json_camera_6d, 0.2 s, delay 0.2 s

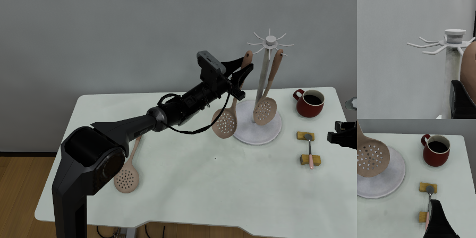R 393 16 567, 13 -27 95, 99 -3 -14, 37. L 177 -143 655, 81 -57 11, 54 66 -52, 24. Camera 877, -14 -54 -83
{"right": {"position": [0.393, 0.016, 0.567], "rotation": [-0.066, -0.962, -0.264, 0.990, -0.030, -0.138], "gripper": 0.037}, "left": {"position": [0.177, -0.143, 0.655], "rotation": [-0.223, -0.481, -0.848, 0.537, 0.665, -0.519], "gripper": 0.024}}

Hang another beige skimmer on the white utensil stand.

{"right": {"position": [0.393, 0.016, 0.567], "rotation": [-0.067, -0.962, -0.264, 0.990, -0.031, -0.138], "gripper": 0.038}, "left": {"position": [0.186, -0.147, 0.659], "rotation": [-0.223, -0.482, -0.847, 0.538, 0.664, -0.519], "gripper": 0.000}}
